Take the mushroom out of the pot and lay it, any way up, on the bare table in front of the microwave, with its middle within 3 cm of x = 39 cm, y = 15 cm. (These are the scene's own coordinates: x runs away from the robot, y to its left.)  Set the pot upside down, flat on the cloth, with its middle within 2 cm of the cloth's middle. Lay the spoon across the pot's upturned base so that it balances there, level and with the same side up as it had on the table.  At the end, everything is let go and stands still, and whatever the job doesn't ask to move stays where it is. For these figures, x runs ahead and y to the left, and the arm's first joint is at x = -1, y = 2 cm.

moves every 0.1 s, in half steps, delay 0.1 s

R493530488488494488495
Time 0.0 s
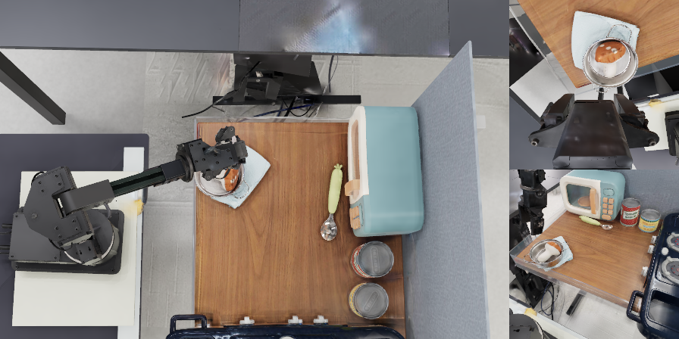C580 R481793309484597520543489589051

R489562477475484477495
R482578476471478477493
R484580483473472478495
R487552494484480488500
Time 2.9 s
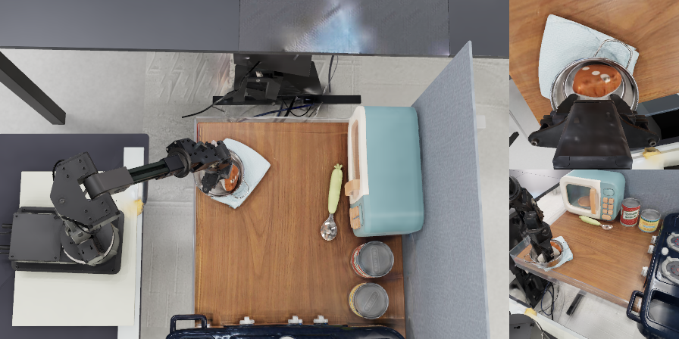C580 R480818304500600500530500595035

R495502497499500502488
R496502498499500502488
R496502498499500502488
R498500499500500500489
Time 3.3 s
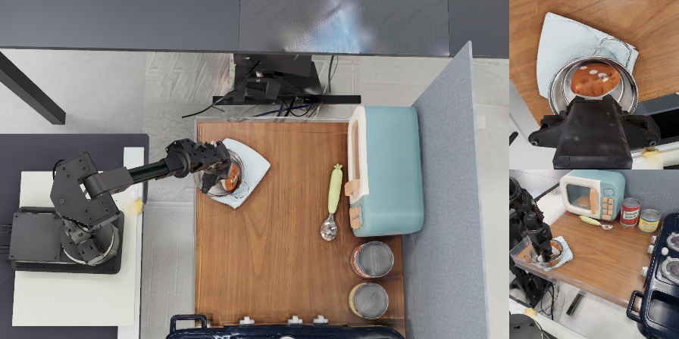C580 R479818304500600500530500595018

R498500499500500500491
R498500499500500500494
R500500500500500500494
R500476500500500500504
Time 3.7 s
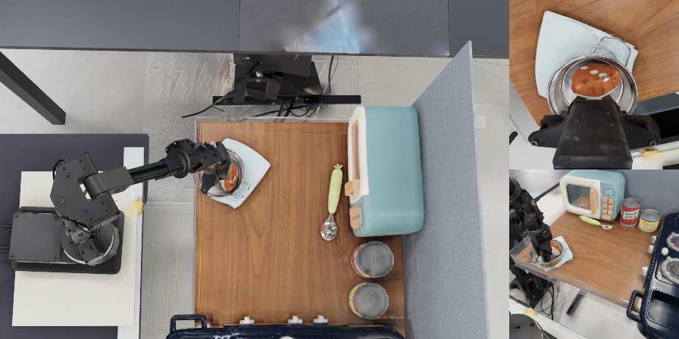C580 R479818304500600500530501596016

R502450501
R504436500
R512428503503500495500
R510452502
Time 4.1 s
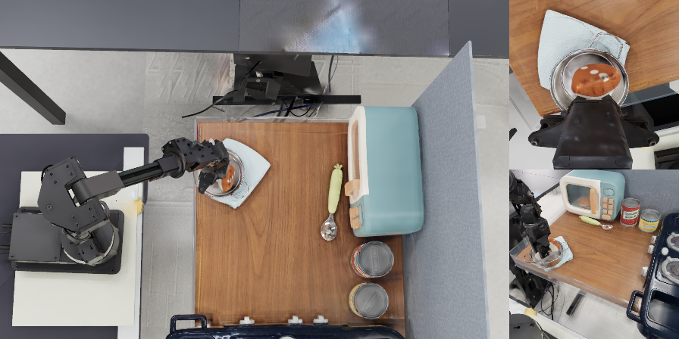C580 R478811303497600498530502595016

R508476502
R506490501
R504492500
R504492500
R504492500
R504494502
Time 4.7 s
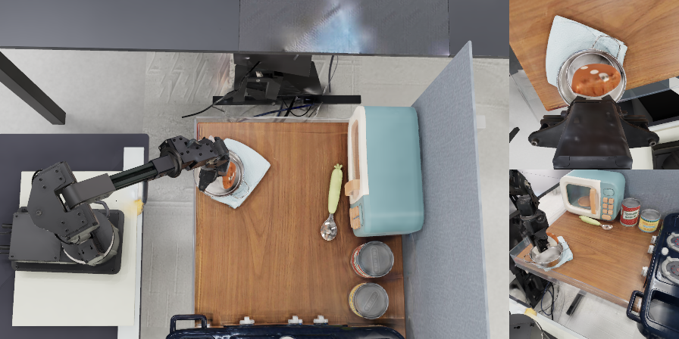C580 R478807303498600499530501596016

hold
hold
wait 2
R523496502503504499500
R547490504504510497500
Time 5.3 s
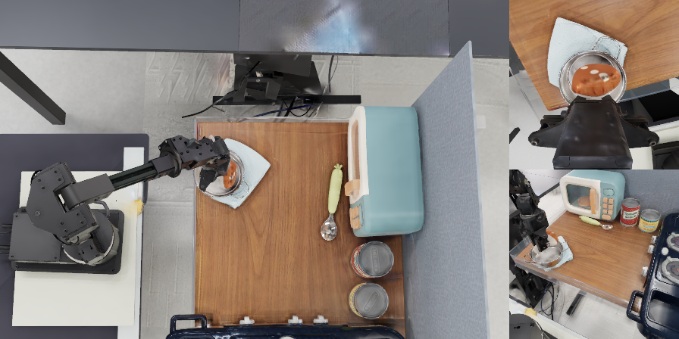C580 R479806304500600500529500596016

R591494508503520495500
R622504509501526498500
R635524509502528501500
R637540505501526503500
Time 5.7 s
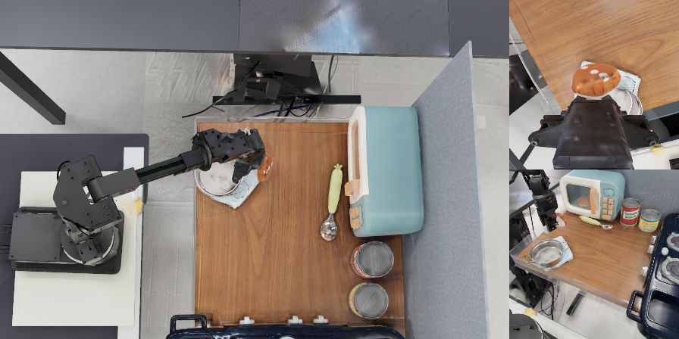C580 R499803307506600503540496592016

R598568502498520510500
R564588499495514515500
R528582498496508514500
R505566498499504506500
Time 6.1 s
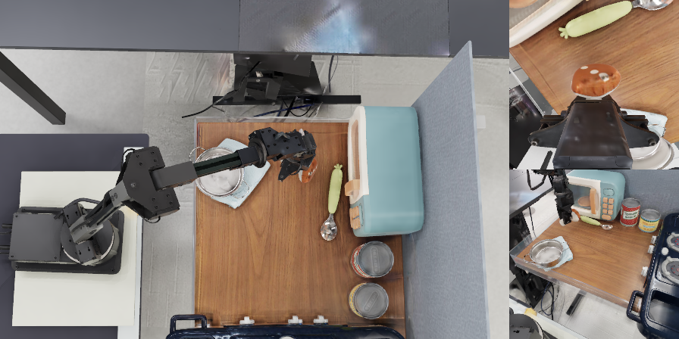C580 R518813308501600500549499587016

R498542499
R499524497
R499518497499504502524
R497516496499504502524
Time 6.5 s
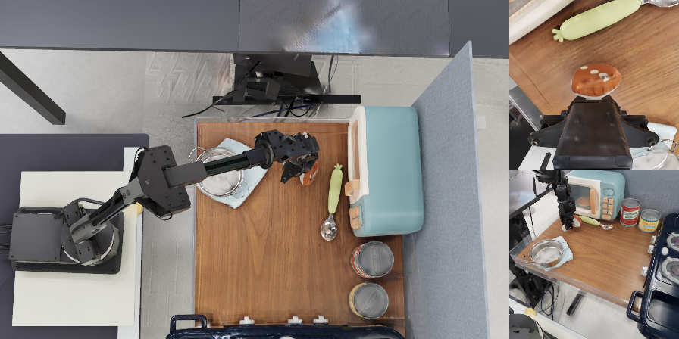C580 R518818308500600500550500587021

R496514498501502503515
R498512499
R499512497
R497512496
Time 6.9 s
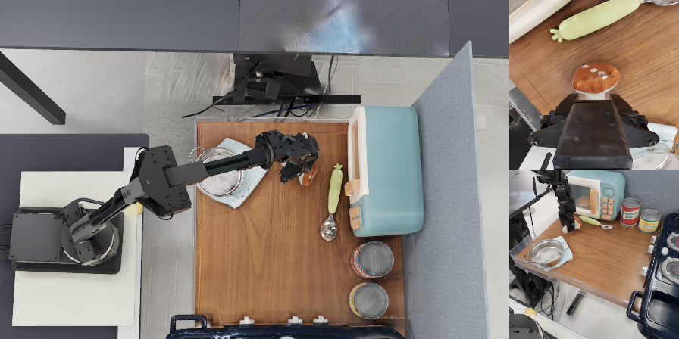C580 R518819308500600500550500586039

R498508499
R498504499
hold
hold
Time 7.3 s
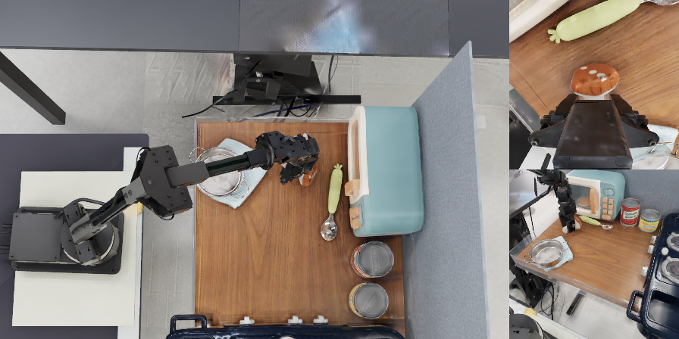C580 R518819308499600500550501586039

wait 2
R500488500
R500474500
R497434496504502495500
R494400495506504492500
R482380478521508512500
